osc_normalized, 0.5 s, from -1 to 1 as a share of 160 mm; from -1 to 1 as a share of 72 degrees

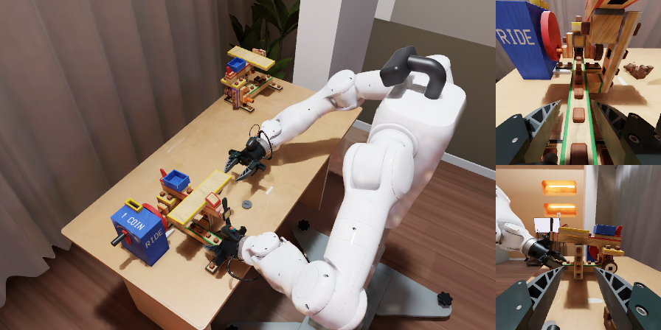R 444 140 126, 1 100 0, 100 -1 0, 49. L 385 341 35, 87 0 -49, 0 -100 0, 48. Camera -79 816 1036, 39 -58 -71, -83 -56 0

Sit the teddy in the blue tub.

[0.000, 0.000, 0.000, 0.000, 0.000, 0.000, -0.23, -0.090, 0.006, 0.059, 0.000, 0.000, 0.000, -0.22]
